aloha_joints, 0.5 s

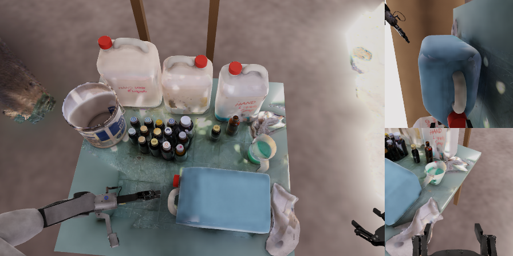R joints -74 48 84 -95 47 17 73, 262 -532 292, 71 40 -58, 50 -86 2, 70. L joints -70 67 129 -96 51 -17 50, 309 114 123, 25 -96 -14, 0 15 -99, 51. Camera 146 -30 1109, 41 3 -91, 8 -100 0
[-1.230, 1.164, 2.244, -1.673, 0.889, -0.295, 0.878, 0.73, -1.300, 0.843, 1.460, -1.666, 0.813, 0.297, 1.267, 1.00]

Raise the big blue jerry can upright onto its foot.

[-1.153, 1.094, 2.227, -1.613, 0.916, -0.267, 0.928, 0.72, -1.300, 0.843, 1.460, -1.666, 0.813, 0.297, 1.267, 1.00]
